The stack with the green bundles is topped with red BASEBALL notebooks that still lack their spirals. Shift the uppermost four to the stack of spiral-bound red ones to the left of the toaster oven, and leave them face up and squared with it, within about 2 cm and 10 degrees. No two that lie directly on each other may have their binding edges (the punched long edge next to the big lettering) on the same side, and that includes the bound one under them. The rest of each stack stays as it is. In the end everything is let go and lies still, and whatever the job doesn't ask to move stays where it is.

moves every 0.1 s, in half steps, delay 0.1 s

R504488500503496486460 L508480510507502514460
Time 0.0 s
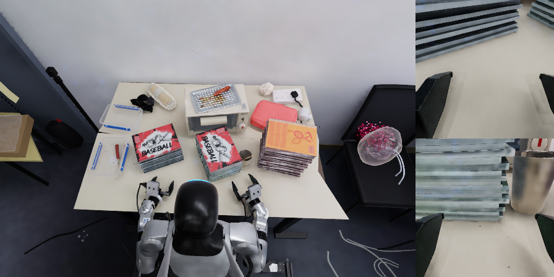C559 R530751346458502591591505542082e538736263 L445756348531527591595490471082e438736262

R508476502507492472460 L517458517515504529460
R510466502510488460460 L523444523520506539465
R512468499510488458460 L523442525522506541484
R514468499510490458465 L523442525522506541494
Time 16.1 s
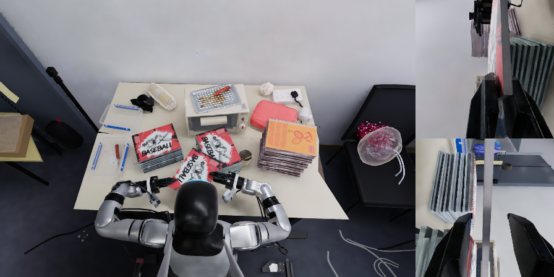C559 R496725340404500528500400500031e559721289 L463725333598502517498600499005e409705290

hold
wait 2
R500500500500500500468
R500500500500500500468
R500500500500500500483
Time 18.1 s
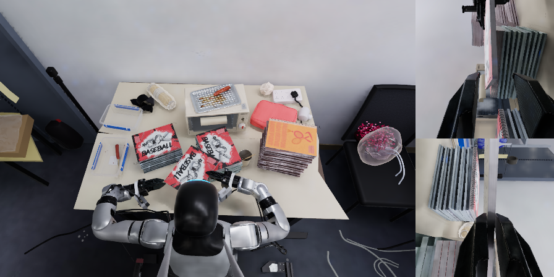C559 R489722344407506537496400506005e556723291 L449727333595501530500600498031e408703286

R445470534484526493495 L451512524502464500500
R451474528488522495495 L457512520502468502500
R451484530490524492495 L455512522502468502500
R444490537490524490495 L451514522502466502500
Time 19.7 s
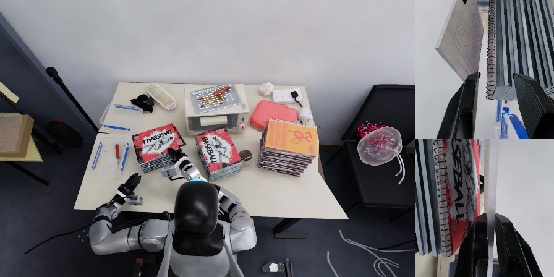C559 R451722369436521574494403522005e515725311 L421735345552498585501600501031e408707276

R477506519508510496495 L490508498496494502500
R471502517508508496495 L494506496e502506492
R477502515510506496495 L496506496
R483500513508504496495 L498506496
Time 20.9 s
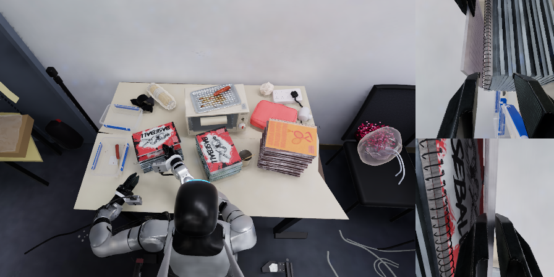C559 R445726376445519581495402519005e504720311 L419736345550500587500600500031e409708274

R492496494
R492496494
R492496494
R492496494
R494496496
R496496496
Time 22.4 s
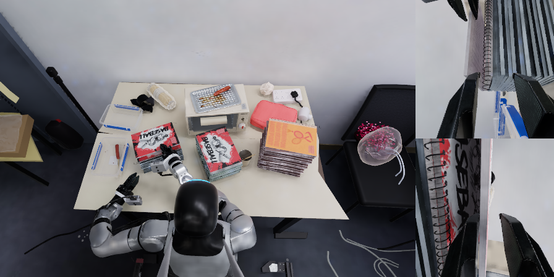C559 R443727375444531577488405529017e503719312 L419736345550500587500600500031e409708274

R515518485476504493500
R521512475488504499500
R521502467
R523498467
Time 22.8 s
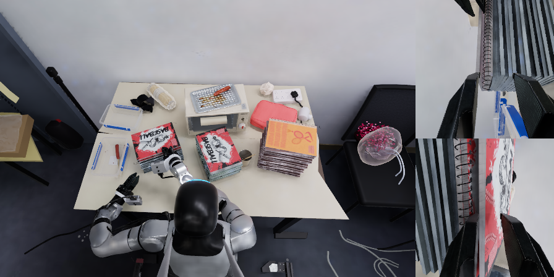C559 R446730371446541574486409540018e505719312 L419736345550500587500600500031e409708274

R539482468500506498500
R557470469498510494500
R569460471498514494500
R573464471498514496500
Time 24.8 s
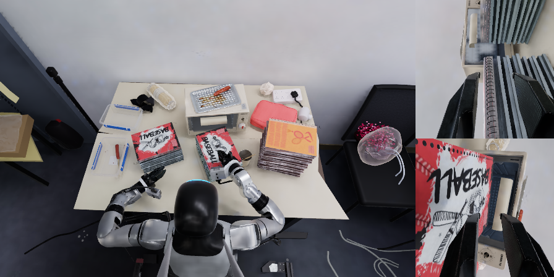C559 R509720363450536578482407532018e557720294 L452734351578504562496600499031e411713284

R584498506500490500500 L576500507496528502500
R586502502498486498500 L574500509496530500500
R588506502494484496500 L579496510496534498500
R574506501494488498500 L564498507496530500500
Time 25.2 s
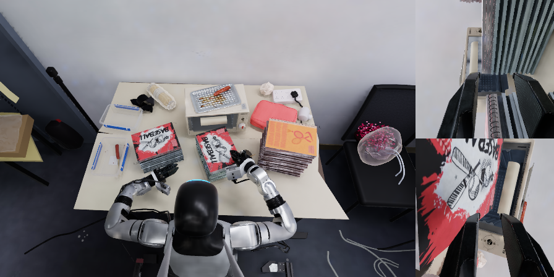C559 R523722363444540573475408531018e562714289 L466732354588503547497600499031e415716293

R560510501494490498500 L558502505496530500500
R548512502494490498500 L558498505498530500500
R546514504494492496500 L556496507500530500500
R532510503494496498500 L534500502498520500500
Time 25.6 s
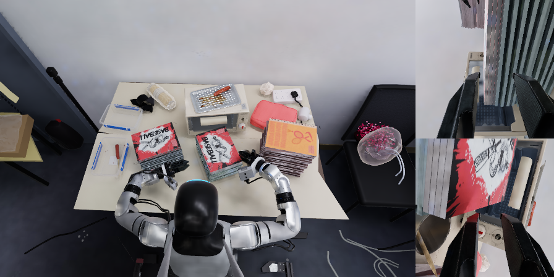C559 R530725363439544566470410532018e564710289 L477732355595503531497600499031e420718303

R524508503 L528500503498516500500
R518508505 L528494503500514498500
R516508505 L530490505502516498500
R516506507 L526492505502514498500
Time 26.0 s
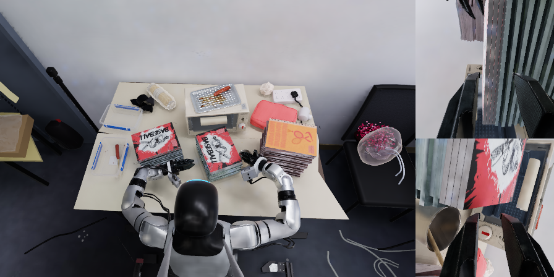C559 R531728363438546564469411534018e564710291 L481732356597503523498600498031e425717309

R516504507500504500500 L522492503502512500500
R516502507 L520492503502510500500
R516502505 L520490503502510498500
R516502505 L522490503502512498500
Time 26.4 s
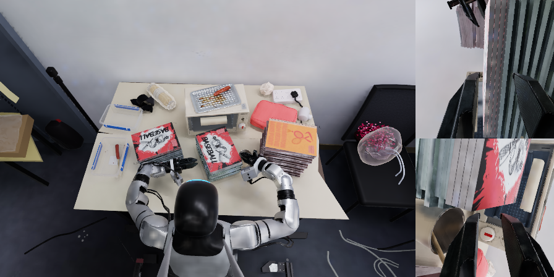C559 R531729364438546563468411534018e563711292 L484732357598502517498600498031e428716313

R516500505 L518490503502510500500
R516498505 L512492501502506500500
R516496505 L508492500
R516494503 L508490500
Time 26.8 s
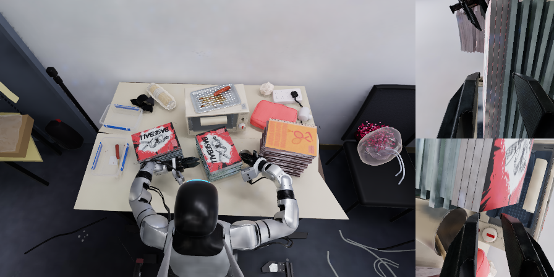C559 R531731364438546563468411534018e563711292 L486732357599503514498600498031e430716315

R516492503 L508490500
R514492503 L508490500
R514492503 L506492500
R512492503 L504492500
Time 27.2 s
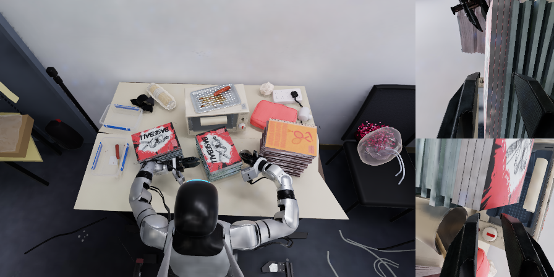C559 R532730364438546563468411534018e563711292 L486731357599502514498600498031e431716315

R508494502 L502494500
R506496502 L502496500
R504500502
hold
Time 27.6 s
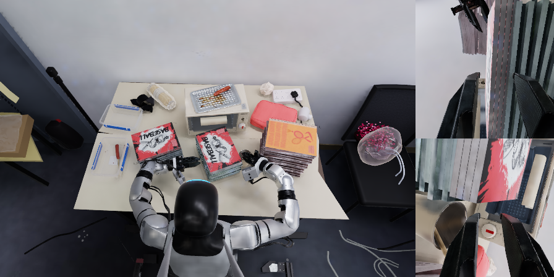C559 R533730364439546564469411534018e563711291 L486731357599502513498600499031e431715315

hold
hold
hold
R494502498500498500482 L500500500500502500500
R490504496500498500482 L502500500500504500500
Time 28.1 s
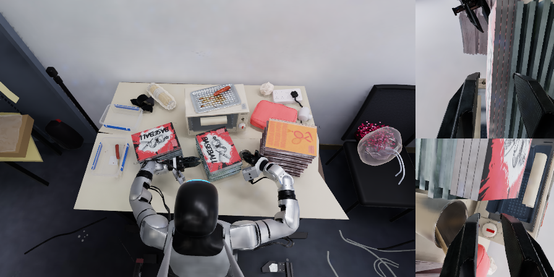C559 R533730364439546564469411534006e563711291 L487730357599501513499600499031e431715315

R486504495500498500494 L500504500
R484504493 L500508500
R480504493
R478502491
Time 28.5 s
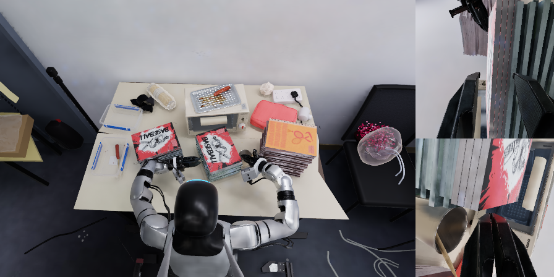C559 R531730363438546564470411534000e563712290 L487731357599502512498600499031e432715316

R469502489
R465502488
R459504486
R459504486
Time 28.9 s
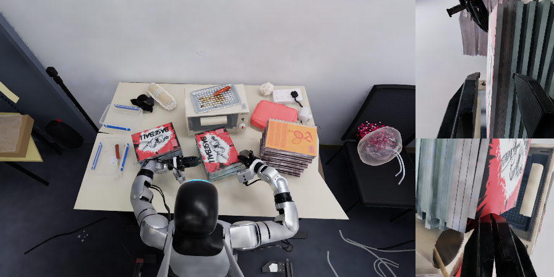C559 R526730362438545565471411534000e563713289 L487731357599502512498600499031e432715316

R461504486
R463504486
R473506489
R484506493
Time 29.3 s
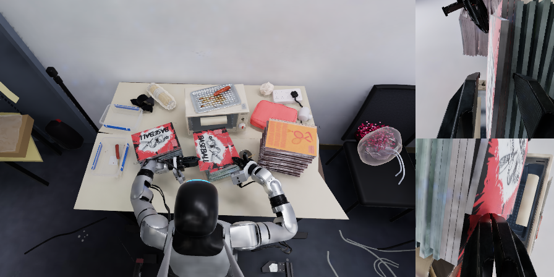C559 R520729360438544565471410533000e562715288 L487731357599502511498600499031e432715316

R494508494
R496506496
R498506496
R502500498
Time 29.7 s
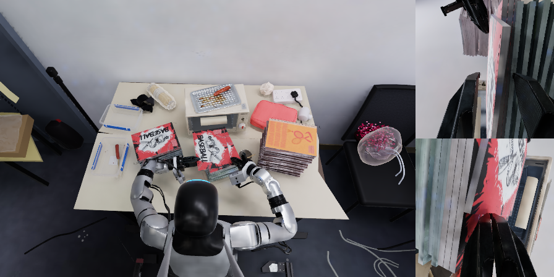C559 R520729360438544565471410534000e562715288 L487731357599502511498600499031e432715316

R506494500
R510490502
R512484505 Le496490502
R512480505 Le496490502
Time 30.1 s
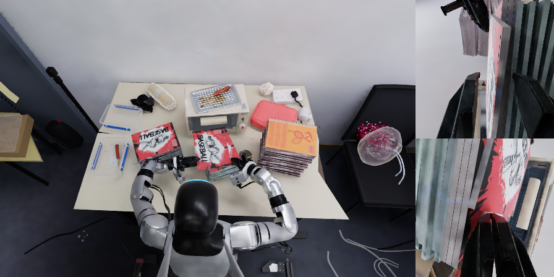C559 R521729360438546564469411534000e563714288 L487731357599502510498600499031e432714317

R512480505
R508484506
R504488506 L498498500
R502492504
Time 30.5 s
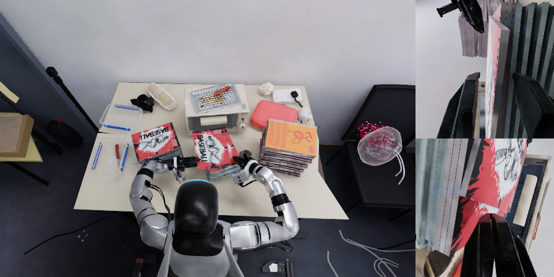C559 R522727360438546564469411534000e563713289 L487731357599502511498600499031e431713317

R502494502
R504494502
R502494502
R502496502
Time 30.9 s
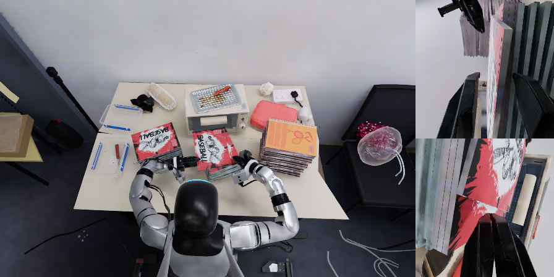C559 R522727360438546564469411534000e563713289 L487731357599501511499600499031e431713317

hold
hold
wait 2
R512502505 L502500502500500500469
R526502509 L506502502500500500469
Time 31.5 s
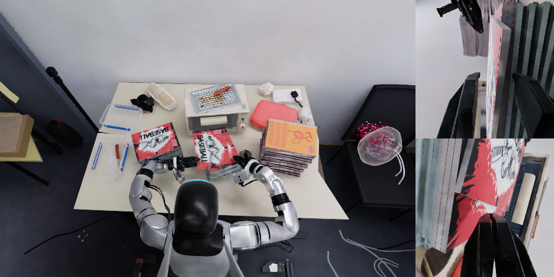C559 R523727361439546564469411534000e563712289 L487731357599502511498600499017e431713317

R535504512 L504502502500500500483
R535506512 L504504500500500502495
R533508511 L491484480500492502495
R530514507 L478466463500482502495
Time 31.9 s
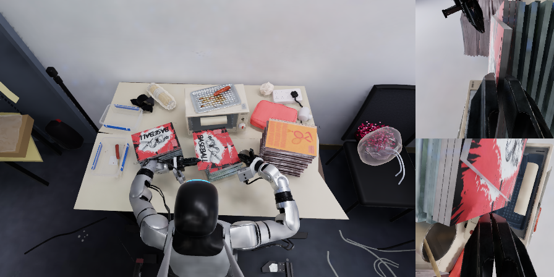C559 R529727363439545565470411534000e563711290 L487730357599501513499600499005e429714314

R520512503 L482462467500486500495
R516520503 L493454474502482498495
R516526505 L489456476502474496495
R512522503 L481458479504462494495
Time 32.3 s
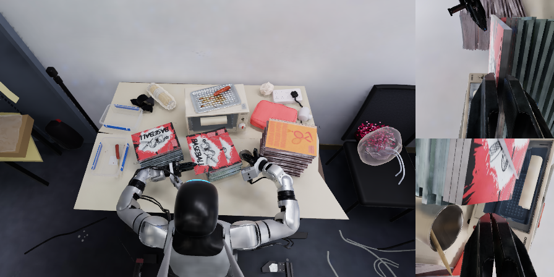C559 R533729364438545565470411534000e563711291 L482728349596506526495600495005e419715302

R506514500 L487460487506458494495
R500508498 L490464494508456494495
R500506500 L488466499510454496495
R498506500 L482472507508452498495
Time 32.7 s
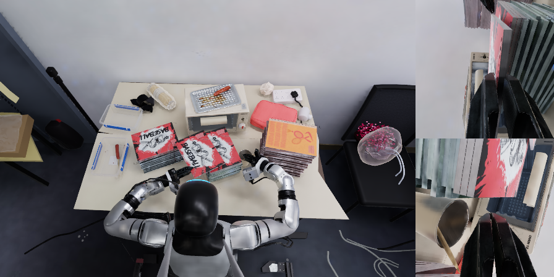C559 R534730365438545564470411534000e563711292 L479726347587505550498600493005e413715290

R498506498 L477474513508452500495
R498504498 L471476527508452502495
L468478535506452502495
L462482544504452502495
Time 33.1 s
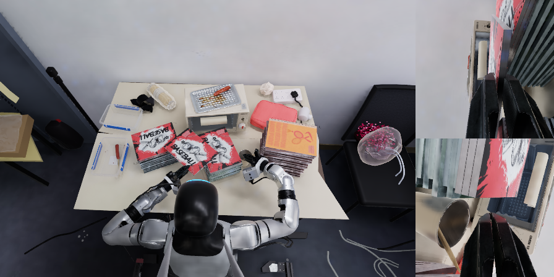C559 R533731365438546564469411534000e563711292 L475724350569506572500600492005e413718284

L458484548502452502495
L458486548500454502495
L458486548500454502495
L458488544500452504495
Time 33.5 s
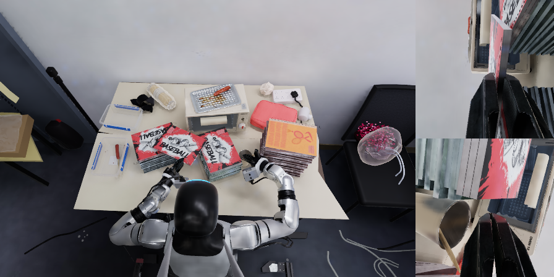C559 R533731364438546564469411534000e563711292 L468723359546509588502599489005e418724286

L458488542502452504495
L458486536502452506495
L455488534500452506495
L455490530500450506495
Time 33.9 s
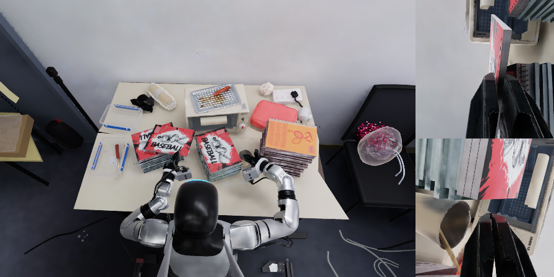C559 R533731364438546564469411534000e563711292 L462722367517513598504599486005e426729294

L457490526500450506495e552520540
L459496526500450508495
L463498526502454508495
L473496519504466508495
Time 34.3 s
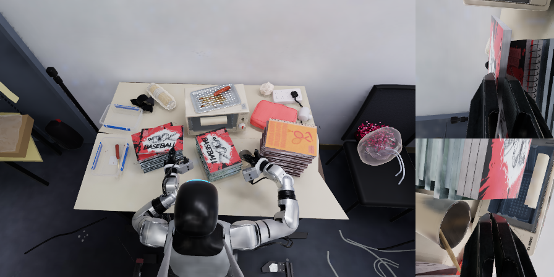C559 R533731364438546564469411534000e563711292 L456724372492517598505598483005e433732300

L483498515506476508495
L491496512508482506495
L495498512506484504495
L492498510506484504495
